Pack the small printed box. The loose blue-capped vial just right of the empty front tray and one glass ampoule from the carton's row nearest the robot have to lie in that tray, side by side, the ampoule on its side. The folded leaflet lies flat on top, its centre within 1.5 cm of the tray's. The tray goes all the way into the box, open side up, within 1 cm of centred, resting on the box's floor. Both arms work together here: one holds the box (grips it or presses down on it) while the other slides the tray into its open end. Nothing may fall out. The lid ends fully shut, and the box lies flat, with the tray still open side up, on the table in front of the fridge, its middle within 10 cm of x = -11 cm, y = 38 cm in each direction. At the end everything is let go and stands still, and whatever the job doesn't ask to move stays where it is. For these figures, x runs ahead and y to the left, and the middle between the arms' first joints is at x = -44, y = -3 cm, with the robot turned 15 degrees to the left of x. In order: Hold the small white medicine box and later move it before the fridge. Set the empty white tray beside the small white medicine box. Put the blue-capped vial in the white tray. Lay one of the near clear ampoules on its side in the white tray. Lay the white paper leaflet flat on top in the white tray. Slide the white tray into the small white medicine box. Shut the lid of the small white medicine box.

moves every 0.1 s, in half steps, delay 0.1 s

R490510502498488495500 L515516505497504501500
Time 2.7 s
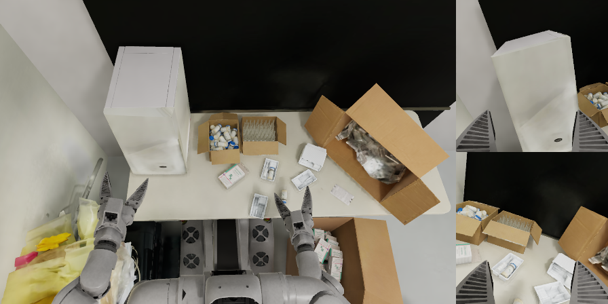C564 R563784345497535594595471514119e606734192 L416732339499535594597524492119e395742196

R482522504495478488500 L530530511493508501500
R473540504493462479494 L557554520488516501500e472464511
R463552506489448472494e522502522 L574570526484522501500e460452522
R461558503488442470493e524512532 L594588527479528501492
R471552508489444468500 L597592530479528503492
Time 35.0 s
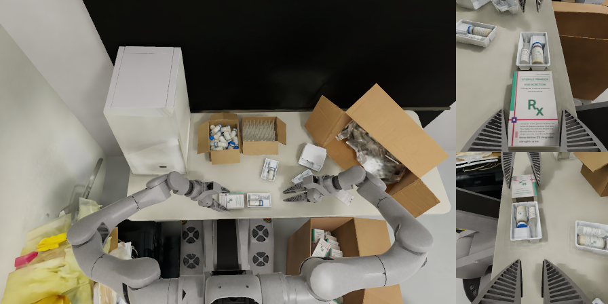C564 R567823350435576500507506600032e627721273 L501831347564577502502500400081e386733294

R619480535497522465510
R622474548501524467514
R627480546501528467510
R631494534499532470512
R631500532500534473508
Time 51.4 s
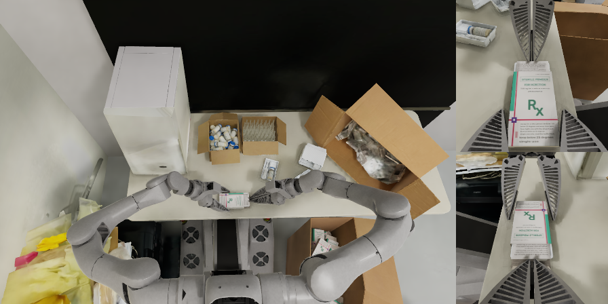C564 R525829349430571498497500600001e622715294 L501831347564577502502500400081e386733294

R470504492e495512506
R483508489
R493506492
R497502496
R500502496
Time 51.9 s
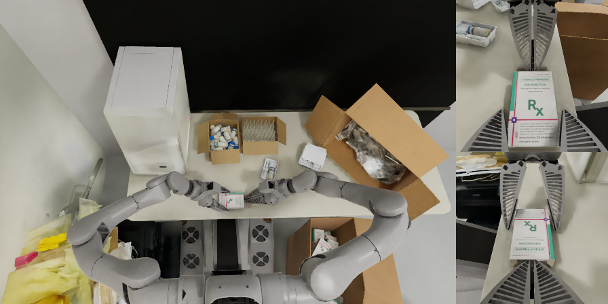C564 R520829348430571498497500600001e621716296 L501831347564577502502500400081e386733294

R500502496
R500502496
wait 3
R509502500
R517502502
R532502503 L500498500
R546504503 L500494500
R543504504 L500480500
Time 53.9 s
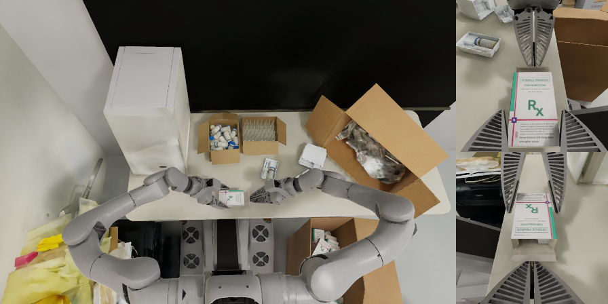C564 R525824348430571497496501600001e623714292 L501821347564577502503500400081e385729294

R489476504
R487486500
R487492500
R488496501
R487498503
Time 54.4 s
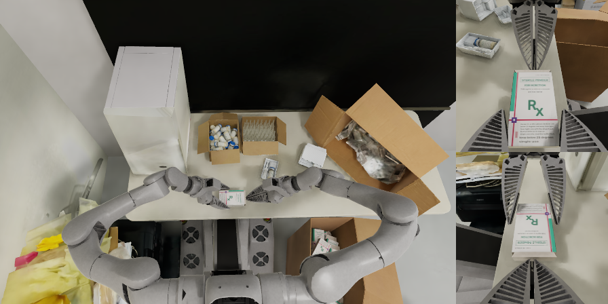C564 R522821347430571497497501600001e623713291 L501821347564577502503500400081e385729294

R491498504
R494498504
R494496504
R496496504
R496496503
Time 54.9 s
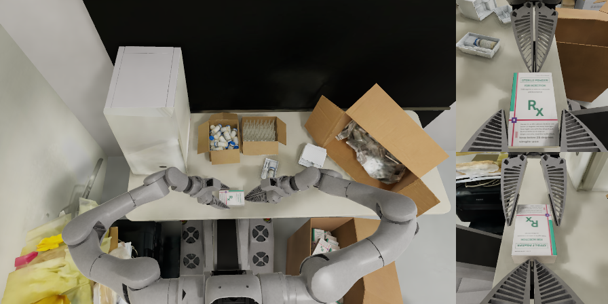C564 R521821348430572497497501600001e623712292 L501821347564577502503500400081e384728293

R496496503
R496496503
R496496503
R496496503
R496496503
R512482504501500503505 L480500499500496500500
R530468504501500503505 L460502500500492500500
R548460506502500501540 L423506502500486500500
R555456510503500499540 L401508502500482500500
R548462511503500499540 L386512503499478502500
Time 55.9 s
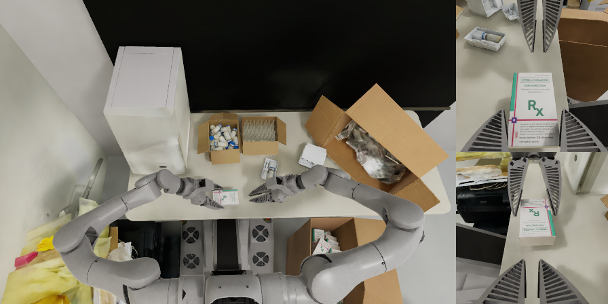C564 R527815347429571496496501600028e625712287 L492820347565576505509500400081e380724287

R538472513503502499540 L386512503499478502500
R523486507501502498532 L403510503501482503500e480462436
R513496506501500498515 L417508501501484503500e488468449
R506502501 L436520486497488501500
R504502500 L440514495497490501500
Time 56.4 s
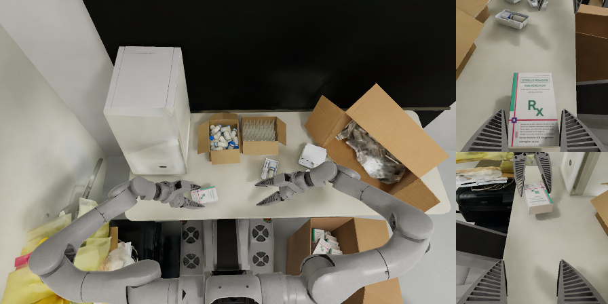C564 R532810348429571497496500600078e626712282 L469820350562576517524502403081e375715272

R504504500e499488506 L445532472491490500500
R504504500e499488506 L444544461489490499500
R502496505 L444544461489488499500
L441544461489488499500
L429544462488486501500e496520449
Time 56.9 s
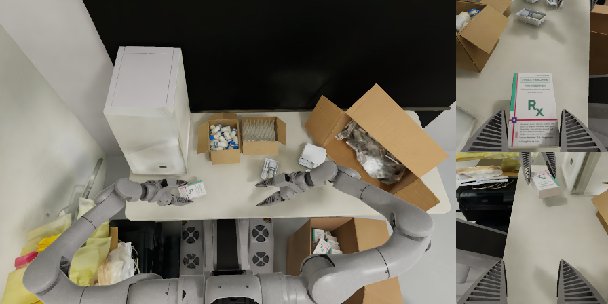C564 R533811348430571497496500600078e626711283 L456818352561576524532504405081e374716261

L418538468491484500500e493546434
L402538473491480500500
L394532480494478499500
L415538487496482500500e502548447
L439546487496488498500e504546466
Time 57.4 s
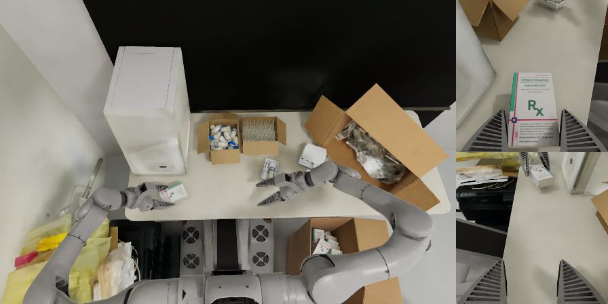C564 R533811348430571497496500600078e626710283 L434823349557577529545501411081e373723247

L469536500499492497500
L486528506
L493516505
L493504505e502510496
L494502504e502510496
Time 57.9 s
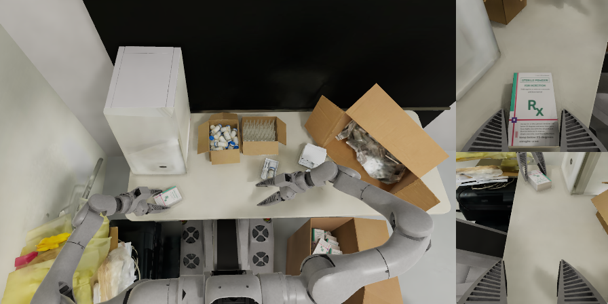C564 R533811348430571497496500600078e626710283 L429830348557576531549499413081e374729244

hold
L498504499
L499504497
L498504499
hold
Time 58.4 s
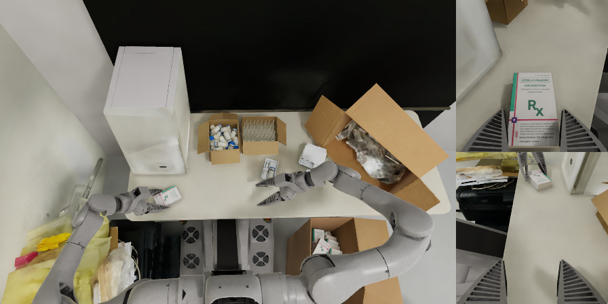C564 R533811348430571497496500600078e626710283 L429830348557576531549499413081e374730243

hold
hold
L497500501502500501517
L500500500502500501517
L503498499500500500511
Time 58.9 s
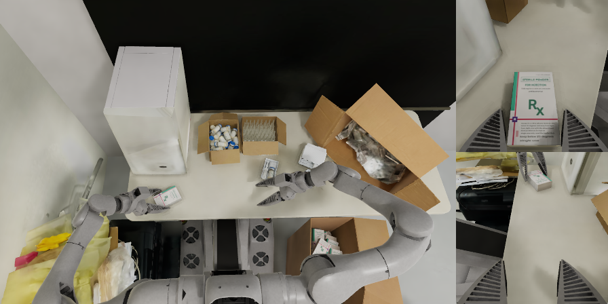C564 R533811348430571497496500600078e626710283 L428830348556577531549500413091e374730243

hold
hold
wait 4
L489482495
L479462487
L473452478
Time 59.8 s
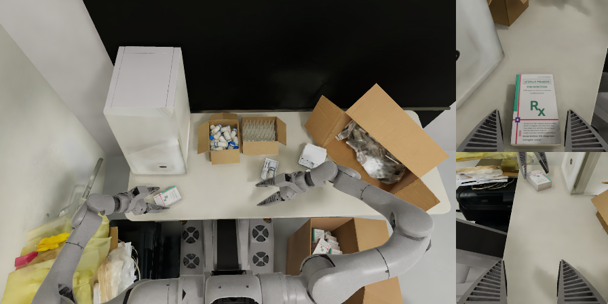C564 R533811348430571497496500600078e626710283 L427827349556576532549500413096e374729242

L468450470
L474464476
L483478480
L489490490
L496500496
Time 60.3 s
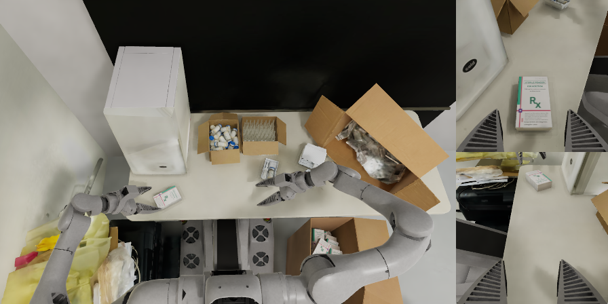C564 R533811348430571497496500600078e626710283 L421816345556576532549500413096e374727235

L497504496
L496504498
L498504499
hold
hold
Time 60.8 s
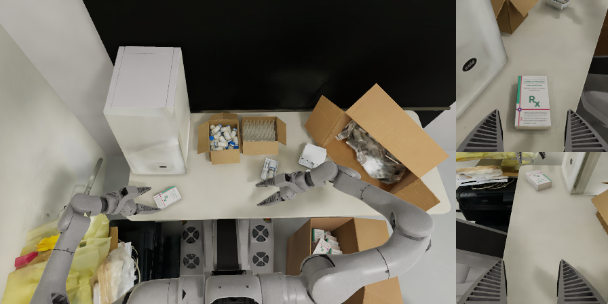C564 R533811348430571497496500600078e626710283 L421816344556577531549500413096e374727235

hold
hold
hold
hold
hold
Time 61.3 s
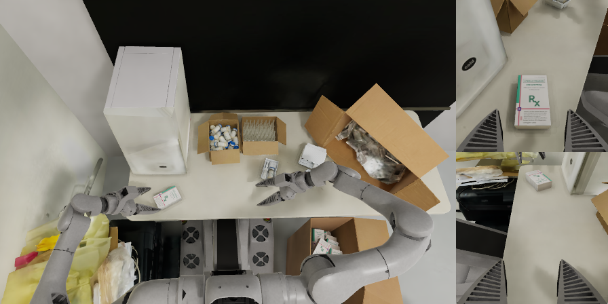C564 R533811348430571497496500600078e626710283 L421816344556577531549500413096e374727235

hold
hold
hold
hold
hold
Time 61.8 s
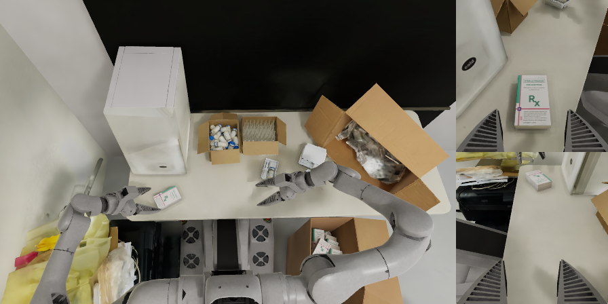C564 R533811348430571497496500600078e626710283 L421816344556577531549500413096e374727235

done
